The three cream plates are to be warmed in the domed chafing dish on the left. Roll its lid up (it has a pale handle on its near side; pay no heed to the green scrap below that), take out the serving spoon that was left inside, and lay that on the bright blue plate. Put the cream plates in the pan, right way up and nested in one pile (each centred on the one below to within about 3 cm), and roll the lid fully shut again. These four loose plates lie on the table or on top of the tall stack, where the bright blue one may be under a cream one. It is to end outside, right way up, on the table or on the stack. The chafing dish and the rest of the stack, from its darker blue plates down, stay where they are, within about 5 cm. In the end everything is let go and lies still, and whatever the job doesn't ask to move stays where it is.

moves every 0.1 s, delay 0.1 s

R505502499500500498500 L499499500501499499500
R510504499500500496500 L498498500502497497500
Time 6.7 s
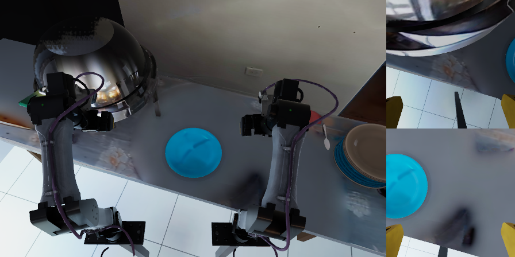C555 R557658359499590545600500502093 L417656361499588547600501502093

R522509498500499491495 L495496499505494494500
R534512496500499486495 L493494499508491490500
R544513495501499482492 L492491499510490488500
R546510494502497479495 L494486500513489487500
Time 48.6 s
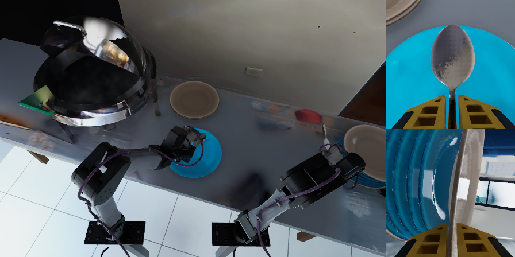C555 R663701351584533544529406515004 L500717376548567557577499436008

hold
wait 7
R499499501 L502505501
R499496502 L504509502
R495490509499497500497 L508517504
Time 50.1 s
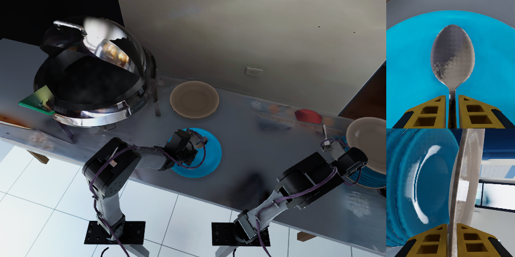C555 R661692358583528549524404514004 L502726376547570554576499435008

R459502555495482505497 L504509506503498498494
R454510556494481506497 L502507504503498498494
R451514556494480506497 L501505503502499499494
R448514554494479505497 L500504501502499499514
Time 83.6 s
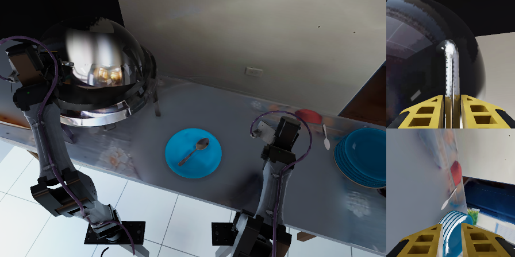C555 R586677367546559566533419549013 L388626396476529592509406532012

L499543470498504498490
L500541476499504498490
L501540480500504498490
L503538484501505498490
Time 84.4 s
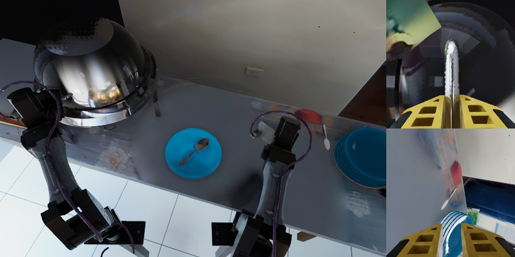C555 R586677367546559566533419549013 L384645383476529593512406533010

L506526494499504495500
L506526494496503494500
L506526494495503494500
L506524495495503493514
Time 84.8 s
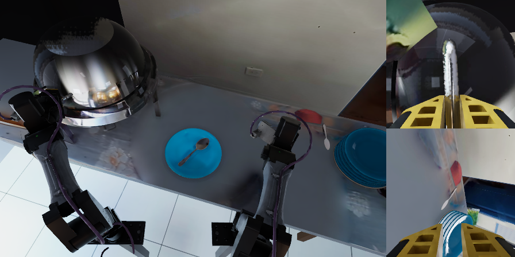C555 R586677367546559566533419549013 L384645383476526594513405529010

L506521496495503493500
L507513499495503494511
L507503502496503495500
L507499502497502495508
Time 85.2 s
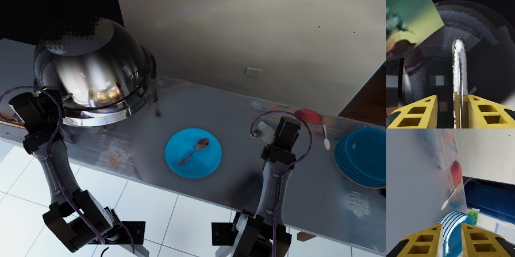C555 R586677367546559566533419549013 L384647382477530593511406533025

L505496503498502496508
L506491494500502498505
L507484485
L509480473503501501500
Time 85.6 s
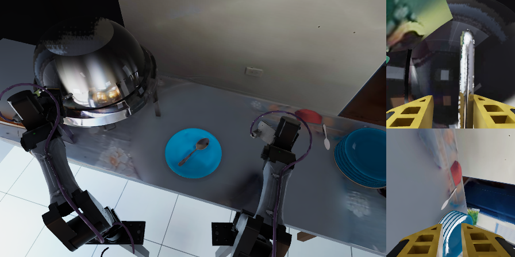C555 R586677367546559566533419549013 L386648381480535591507408537032

L511475463504501501500
L512471452504500502500
L513470448504501503500
L513471456505502504500
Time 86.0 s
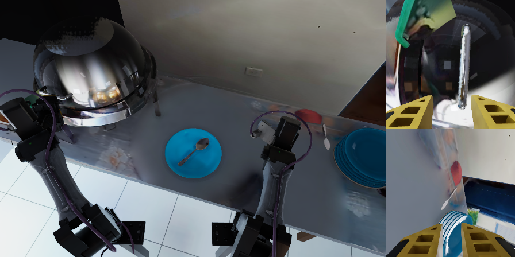C555 R586677367546559566533419549013 L388644367479538590503408539033

L513470465506503505500
L511475482506504505500
L507479493506504506500
L503481499506504506500
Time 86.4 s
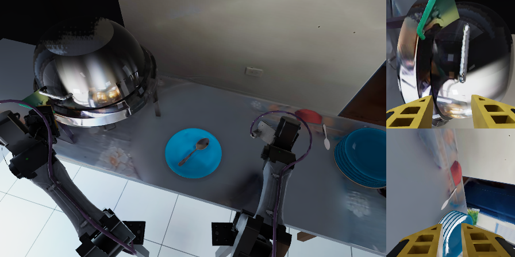C555 R586677367546559566533419549013 L391642358480538590502408539033

L500480501506503507500
L499478501507502508500
L498477501507501508500
L497479501507501508500
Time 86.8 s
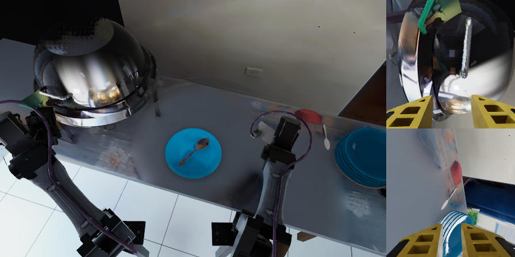C555 R586677367546559566533419549013 L392642357482538591502408539033

L497481502506500507500
L497483502506500507500
L498486502504500505500
L499491502503500504500
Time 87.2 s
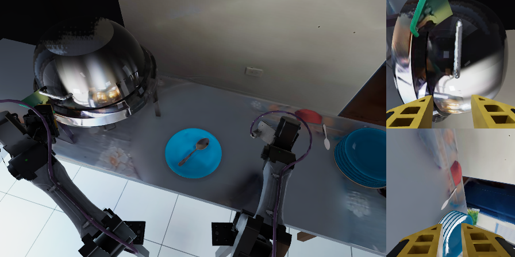C555 R586677367546559566533419549013 L392638358481534592506407535033

L499496501
hold
L500502501
L500504501
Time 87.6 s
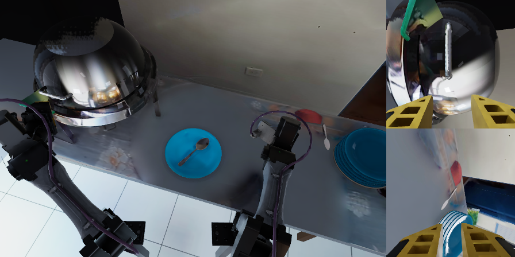C555 R586677367546559566533419549013 L391636358480531593509406533033

L500504500
L499504500
L499504500
L499504500
L499504500
L499504500
L499504500
L499504500
L499504500
L499504500
L499504500
L499503500
L500503500
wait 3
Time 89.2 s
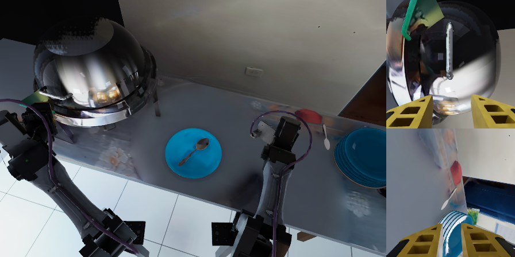C555 R586677367546559566533419549013 L391637358480531593508406533033

hold
hold
hold
hold
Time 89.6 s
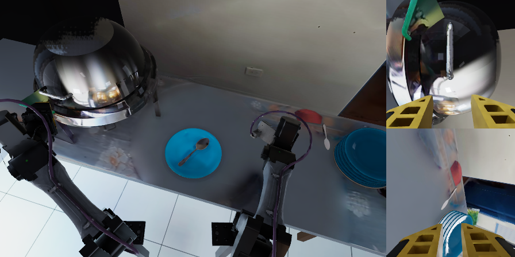C555 R586677367546559566533419549013 L391637358480531593508406534033

done
